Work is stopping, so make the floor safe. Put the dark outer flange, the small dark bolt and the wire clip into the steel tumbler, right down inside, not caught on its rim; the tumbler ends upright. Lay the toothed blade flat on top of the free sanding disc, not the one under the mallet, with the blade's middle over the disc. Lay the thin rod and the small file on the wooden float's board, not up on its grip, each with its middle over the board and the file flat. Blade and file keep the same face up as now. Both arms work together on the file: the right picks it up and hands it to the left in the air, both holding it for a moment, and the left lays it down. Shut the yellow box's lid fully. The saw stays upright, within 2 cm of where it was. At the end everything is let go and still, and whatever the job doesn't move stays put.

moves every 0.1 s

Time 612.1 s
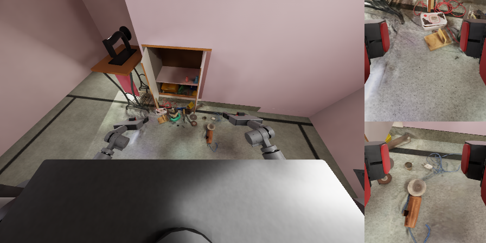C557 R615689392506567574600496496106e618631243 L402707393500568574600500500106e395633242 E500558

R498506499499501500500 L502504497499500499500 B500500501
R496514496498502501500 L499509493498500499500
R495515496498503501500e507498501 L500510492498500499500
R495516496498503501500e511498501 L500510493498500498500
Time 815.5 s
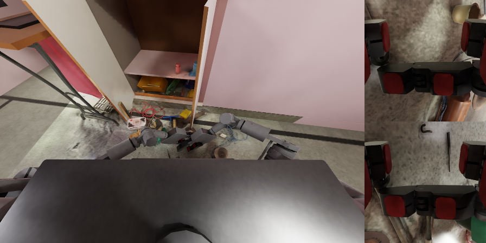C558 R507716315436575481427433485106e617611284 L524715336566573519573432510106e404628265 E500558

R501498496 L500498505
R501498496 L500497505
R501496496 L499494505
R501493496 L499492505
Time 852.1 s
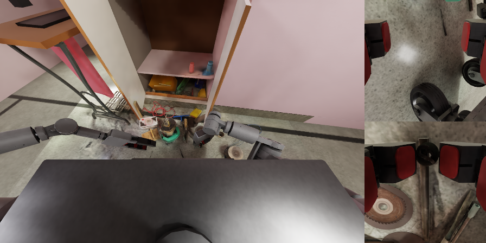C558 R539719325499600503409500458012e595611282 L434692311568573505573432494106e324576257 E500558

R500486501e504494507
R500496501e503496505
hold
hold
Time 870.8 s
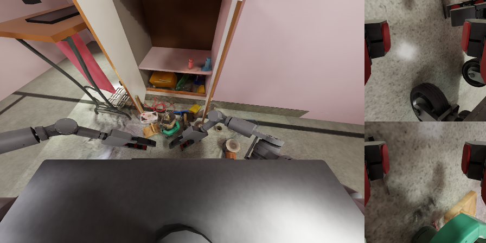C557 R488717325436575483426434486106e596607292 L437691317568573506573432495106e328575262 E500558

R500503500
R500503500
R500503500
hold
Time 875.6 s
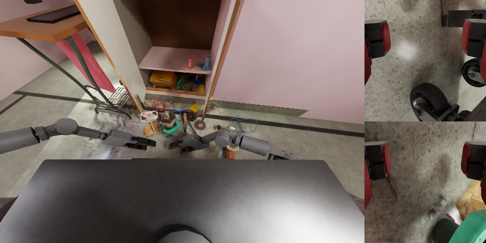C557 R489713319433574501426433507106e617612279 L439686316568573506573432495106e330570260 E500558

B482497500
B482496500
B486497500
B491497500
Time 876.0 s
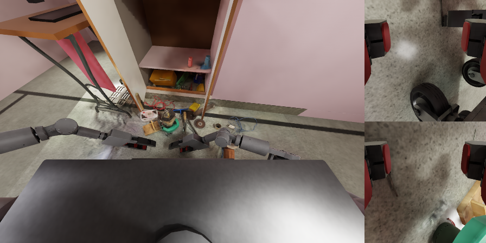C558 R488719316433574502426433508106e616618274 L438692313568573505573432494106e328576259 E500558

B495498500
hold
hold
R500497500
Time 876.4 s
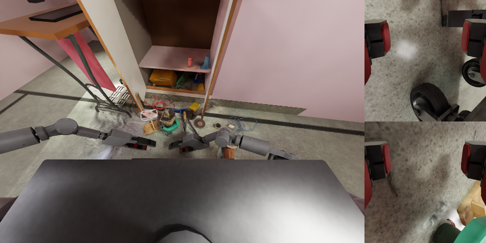C557 R491716319433574502426433508106e619615278 L440689317568573506573432495106e331573261 E500558

R500494500
R500490498
R500487497
R501487495
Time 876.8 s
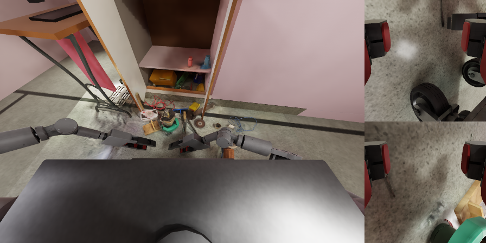C557 R491712318433574501426433508106e620615278 L440689317568573506573432495106e331573261 E500558

R501488492
R500494495
hold
hold
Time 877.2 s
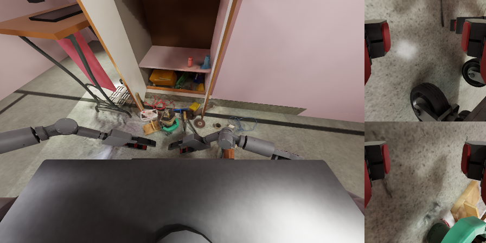C557 R491709316433574501426433507106e622615278 L440689317568573506573432495106e331573261 E500558

hold
R500501497500498500500e499499501
R501503487500493499500e498497506
R502504477500487499500e496493511
R501500473500484500500e494491514
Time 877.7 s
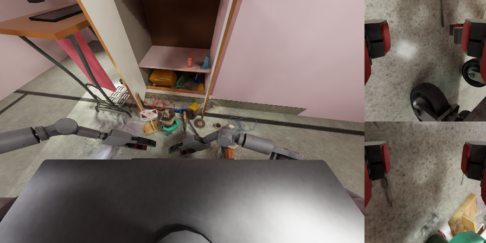C557 R492711311434575495425434500106e621614280 L440689317568573506573432495106e331573261 E500558

R500497474499486501500e495492512
R499497483499491501500e496494509
R499498493500496501500e498497504
hold
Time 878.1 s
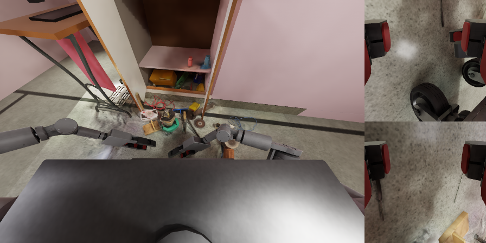C557 R492710304435574485426433490106e620611283 L440689317568573506573432495106e331573261 E500558

hold
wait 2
L502502501e501504501
L511508504499499500500e506514503
L522515509498498500500e512527507
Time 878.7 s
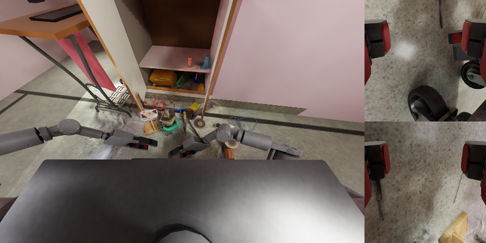C557 R492710304435574485426433489106e620611283 L443690317568573506573432495106e332575262 E500558

L532519514499498500500e519537510
L540520518500498500500e525542512
L545518521500497500500e530541514
L548514524500496500500e533539515
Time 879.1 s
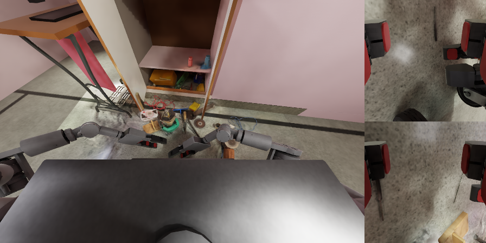C558 R489713300435574485426433490106e617614279 L458702323568573508573432500106e341596265 E500558

L546508524501497500500e532533513
L537504519502498499500e526524510
L523502512e516513506
L510500505e507506503
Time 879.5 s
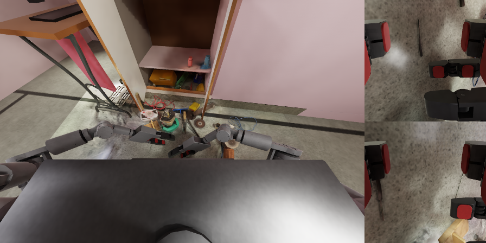C557 R492710304435574485426433489106e620611283 L474700332569572511572431501106e353602271 E500558

L502499501
hold
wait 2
L503503503500499500500e504503501
L513509512500498500500e515511505
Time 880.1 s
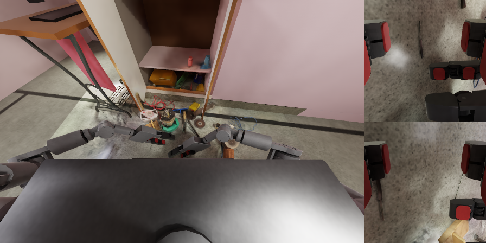C557 R492710304435574485426433489106e620611283 L475702334568572511573431502106e356604272 E500558

L527515522500497500500e531520510
L540518527501497500500e543524513
L547520526501497500500e550523514
L553516524500497500500e555520514
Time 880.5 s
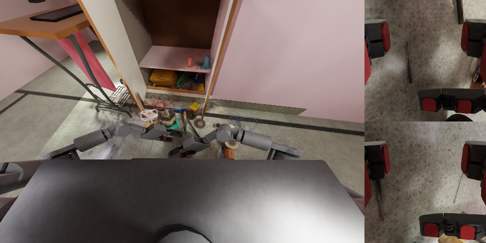C557 R492710304435574485426433489106e620611283 L492710344567573515573432505106e372613277 E500558

L553511517e553515513
L545506510e544509510
L528503506e527504506
L512500502e511501503
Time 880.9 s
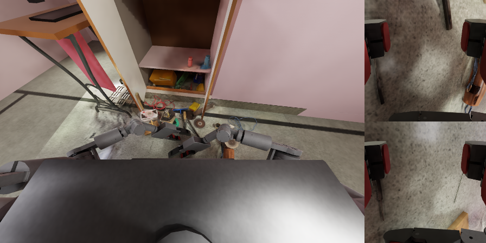C557 R492710304435574485426433489106e620611283 L507712348567572515573431505106e388616281 E500558

L502500501
hold
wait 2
R500503502 L500501499
R500505503 L500502499
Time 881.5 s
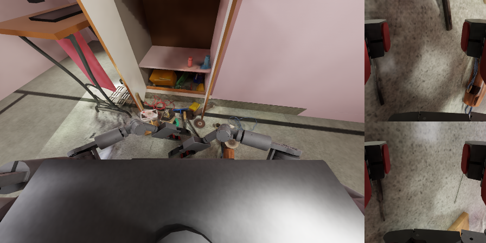C557 R493711304435574485426433489106e619611283 L507712348567572515573431505106e389617281 E500558

R499505502 L500503498500499501500
R499504502 L500503498e505507491
R499504502 L498504499e506507491
R499504502 L500502498
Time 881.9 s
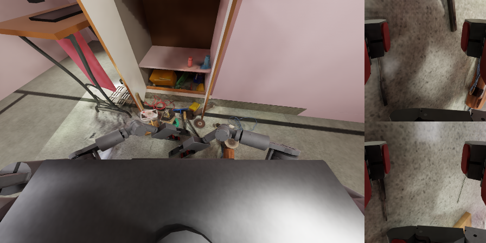C557 R493713305435575485426434489106e618612283 L506714348566573516573432507106e390618278 E500558

R499504501500499499500 L500502498
R499504501 L500502498
R499503502 L500502498
R499503502 L500502499
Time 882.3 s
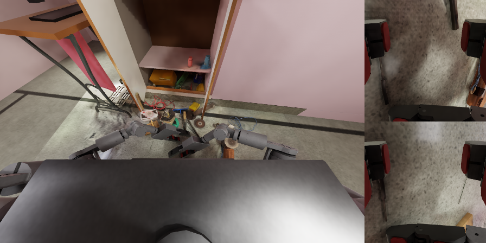C557 R492714306436575485426434489106e616611284 L506715347566574516574433507106e390619278 E500558

R500504502 L500502499
R499503501 L500501499
R499502500 L500502499e503504495
R500503500 L500503499e504504495
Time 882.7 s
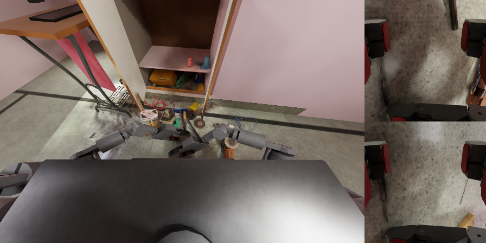C557 R492716306436575484426434488106e615611284 L507715347566573516573432506106e390619277 E500558

R500504500 L500503499
R500503500 L500503500
L500502500
hold
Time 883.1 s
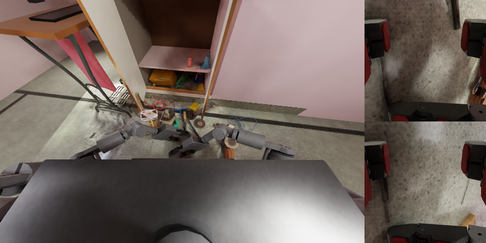C557 R492717307436575484426434488106e615612284 L506716347566573516573432506106e391620276 E500558

hold
hold
R500501500
L500501500
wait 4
L501501498
L501501495
L501501493
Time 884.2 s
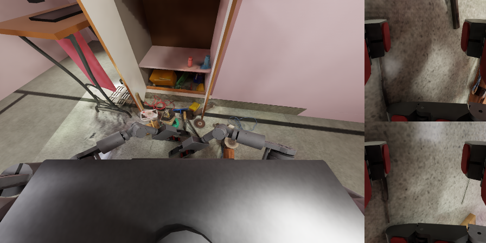C557 R492717307436575484426434489106e615612284 L507716346566573516573432506106e391620276 E500558

L501502491
L500502492
L500501492
L501501493
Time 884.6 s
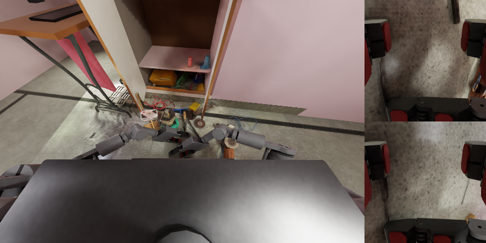C557 R492717307436575484426434489106e615612284 L507717343566573517573432506106e390622273 E500558

L501501494
L500500496
R500499500 L500500496
L500500496
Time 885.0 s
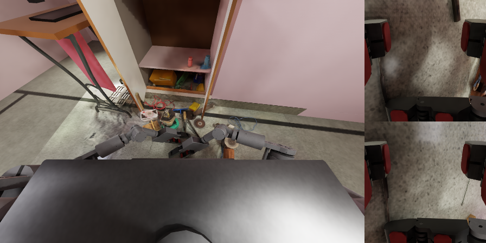C557 R492717305436575484426434489106e615612284 L507716342566573517573432505106e390622272 E500558

R500499500 L500500497
R500498500 L500499497
R499498500 L500499497
R500498500 L500499498
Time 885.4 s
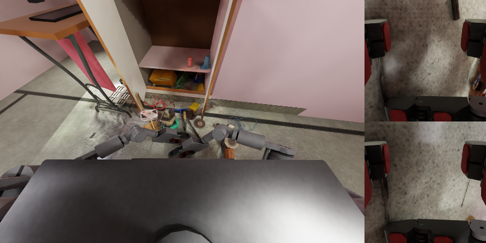C557 R492716305436575483426434489106e615612284 L508716341566573517573432505106e390622271 E500558

R501497501 L500498498
R500495501 L500496499e501502496
R500493501 L499495499e501502496
R500491501 L500492499
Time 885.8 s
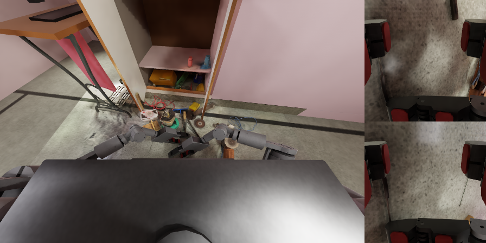C557 R492714305436575483425434489106e616611284 L507714341566573517574432505106e390623270 E500558

R500490501 L500491499
R500490501 L499491499
R500489501 L500490498
R501493501 L499494498
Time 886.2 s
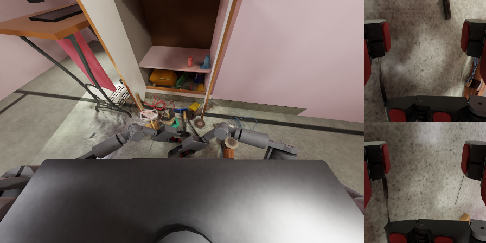C557 R492710305436575483426434489106e617610285 L508709341566573517573432505106e389623270 E500558

R501498501 L500499499
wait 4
B499505500
B499509500
B499514500
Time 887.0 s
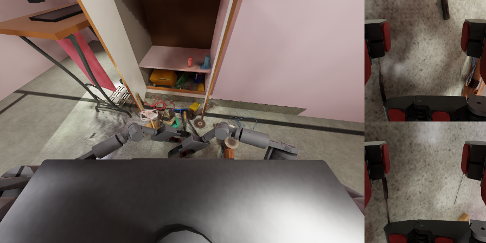C558 R489713301436575484425434490106e614613281 L505711338567573517573432505106e385626268 E500558

B499518500
B499520500
B499520500
B499520500
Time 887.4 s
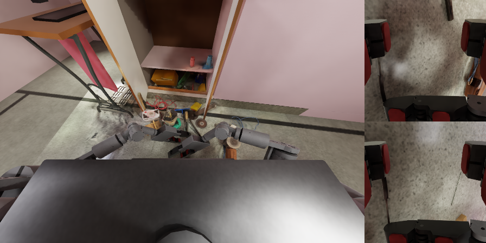C558 R486712302436575484425434490106e611612282 L502710339567573517573432504106e383624269 E500558

B499520500
B499519500
B499519500
B499519500
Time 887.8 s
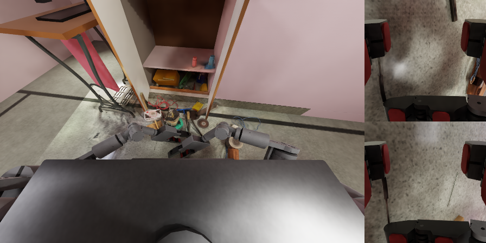C558 R482712302436575483426434489106e608612283 L498710339566573517573432505106e379624268 E500558

B499520500
B499520500
B499520500
B499520500
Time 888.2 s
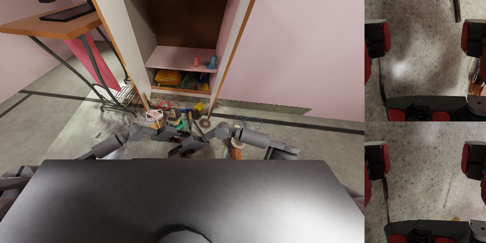C558 R485711301436575484425434490106e611612281 L502710338567573516573432504106e382624268 E500558

B499520500
B499520500
B499520500
B499520500
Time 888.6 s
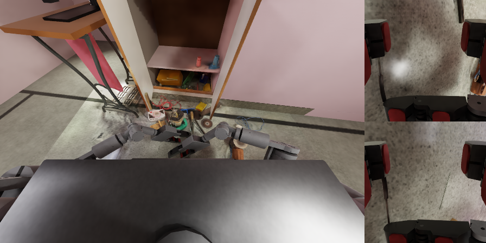C557 R486710305436575485425434491106e612610283 L503708341567573516573432503106e383623273 E500558

B499519500
B499519500
B499519500
B499520500
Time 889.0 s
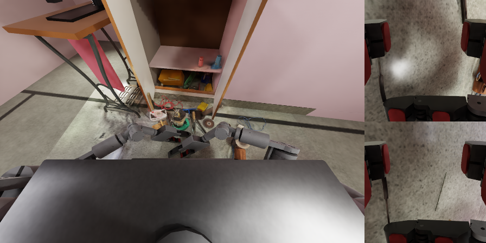C557 R488713303436575483426434489106e613613284 L504712340566573517573432505106e385626269 E500558

B499520500
B499520500
B499520500
B499520500
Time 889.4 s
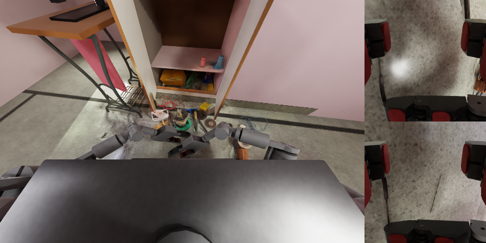C557 R482712302436575484425434490106e607612280 L498710338567573516573432504106e378624269 E500558

B499520500
B499520500
B499519500
B499519500
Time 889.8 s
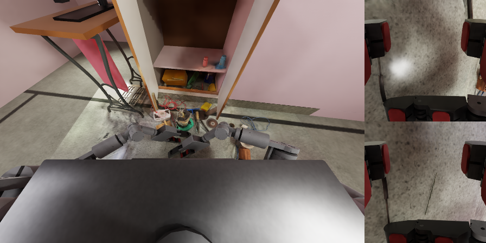C557 R486711304436575484425434490106e612611283 L502709340567573516573432504106e383623270 E500558

B499519500
B499519500
B499520500
B499520500
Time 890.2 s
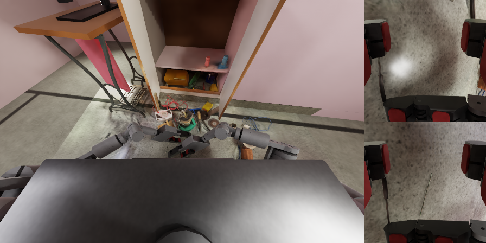C557 R491705305436575484426434489106e617606285 L507704342566573517573432505106e388618271 E500558

B499520500
B499520500
B499520500
B499520500
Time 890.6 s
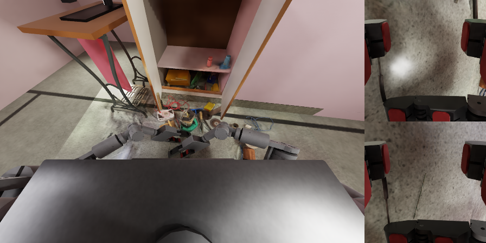C557 R486710304436575484425434490106e612611284 L503709341567573516573432504106e383623271 E500558

B499520500
B499520500
B499520500
B499519500
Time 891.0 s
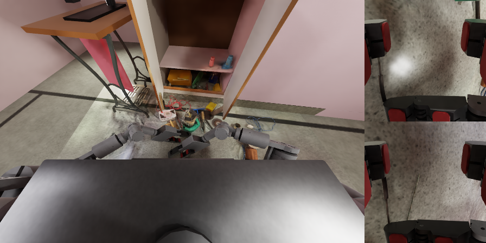C558 R489713303436575484426434489106e615613283 L505712339566573517573432505106e386626269 E500558

B499519500
B499519500
B499520500
B499520500
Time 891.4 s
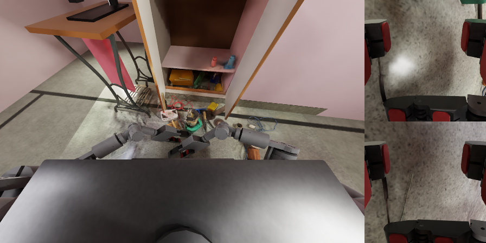C557 R488712304436575484425434490106e613613284 L504711341567573517573432505106e385625271 E500558

B499520500
B499520500
B499520500
B499520500
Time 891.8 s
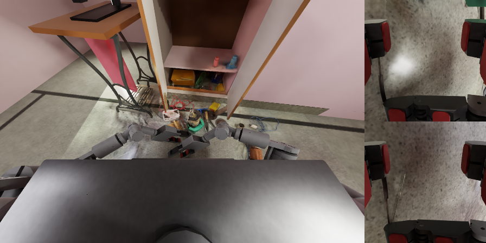C557 R487711303436575484425434490106e612612282 L503710339567573516573432504106e384624270 E500558

B499519500
B499519500
B499519500
B499519500
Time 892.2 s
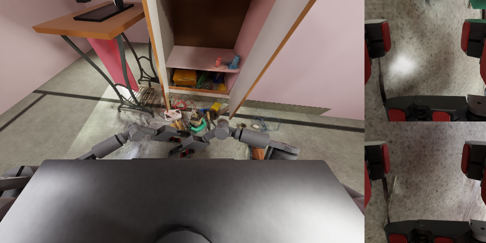C558 R489711304436575484425434490106e614612284 L505710340567573517573432505106e385624271 E500558

B499520500
B499520500
B499520500
B499520500
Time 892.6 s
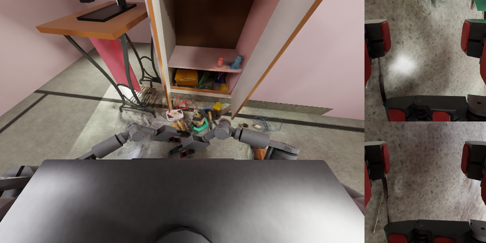C558 R486711301436575483426434489106e612612282 L502710338566573517573432505106e383624267 E500558

B499520500
B499520500
B499520500
B499519500
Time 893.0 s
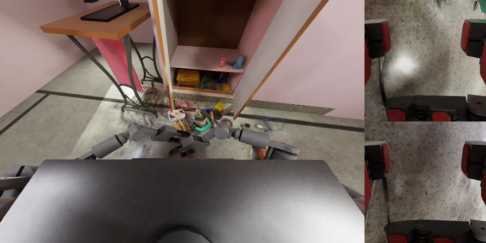C557 R484713305436575484426434489106e610613285 L501712341567573517573432505106e382626271 E500558

B499519500
B499519500
B499519500
B499520500
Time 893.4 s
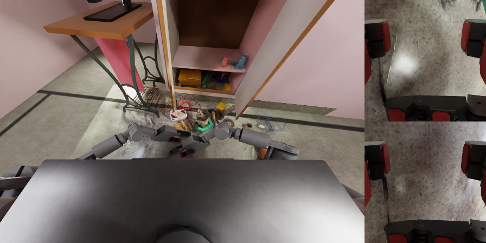C558 R484710305436575484425434490106e609611284 L500709342567573516573432504106e381623272 E500558

B499520500
B499520500
B499520500
B499520500
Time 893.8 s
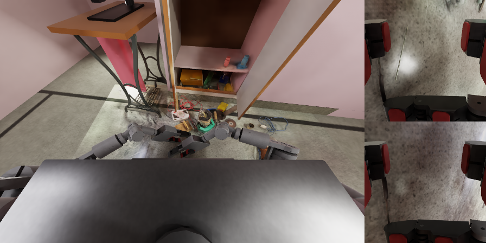C557 R487711304436575484426434489106e613611285 L503710341566573517573432505106e384624271 E500558

B499520500
B499520500
B499519500
B499519500
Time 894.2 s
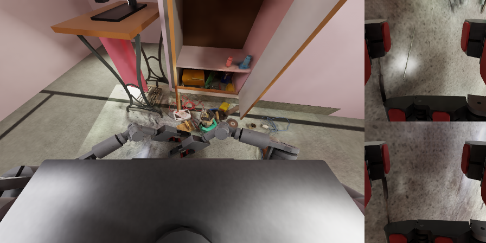C557 R490712305436575484425434490106e615612285 L506710342567573517573432505106e387624272 E500558

B504514500
B509510500
B513505500
B517502500
